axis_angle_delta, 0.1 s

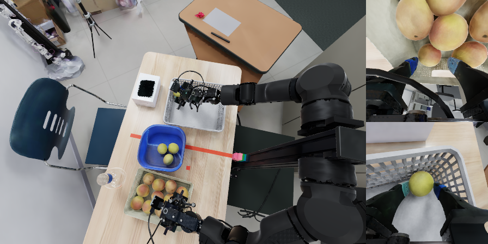R 423 -278 32, 54 -38 -75, -28 -92 26, 46. L 312 286 51, -9 14 -99, -22 -97 -12, 62. Camera 314 132 850, 6 -29 -95, -98 -20 0

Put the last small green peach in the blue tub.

right position: -0.2 2.6 3.3; rotation: -0.08 0.02 1.00 4.2; gripper: 1.8
left position: 0.2 -0.1 2.2; rotation: -0.35 -0.69 -0.64 7.0; gripper: 6.3
